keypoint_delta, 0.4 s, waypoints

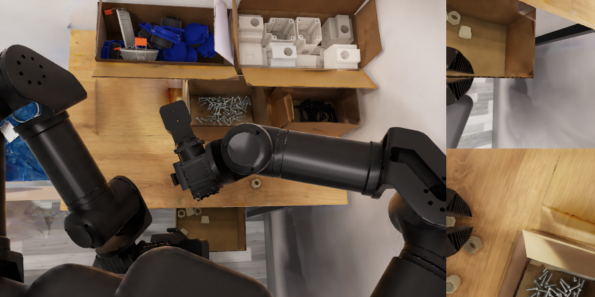R 76 851 145, 7 99 12, 91 -11 39, 11. L 94 924 -23, 64 76 2, 4 -1 -100, 4. Camera 865, 15 96 23, 99 -15 0

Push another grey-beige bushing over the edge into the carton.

R506501482517500491507499490 L500500500500500504500500495
